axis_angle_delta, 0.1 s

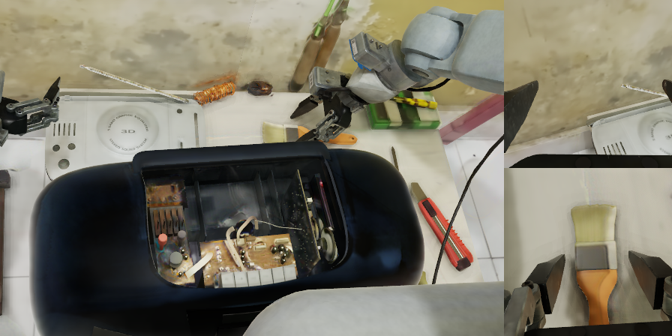R 562 -105 23, 4 50 -87, 100 -7 0, 58. L 535 334 210, 92 -27 -28, -28 -96 -1, 101. Camera 1 201 893, 47 -21 -85, -11 -98 18

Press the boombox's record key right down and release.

right position: -0.2 0.1 5.6; rotation: 0.85 0.03 -0.53 0.1; gripper: 5.8
